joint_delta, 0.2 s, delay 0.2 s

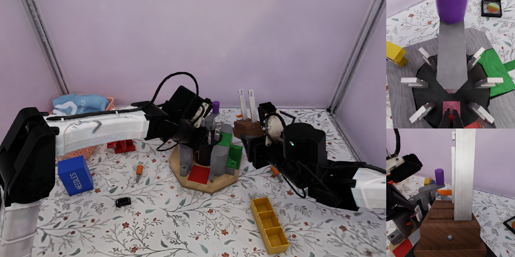R joints 50 78 43 19 23 6, 326 -134 230, 89 39 -23, 40 -92 1, 52. L joints -47 119 99 -27 -9 -9, 398 3 155, 57 -41 -71, -58 -81 0, 6. Camera -171 12 679, 76 2 -65, 2 -100 0

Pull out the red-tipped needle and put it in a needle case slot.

R500500500500500500460 L500500565412502499496
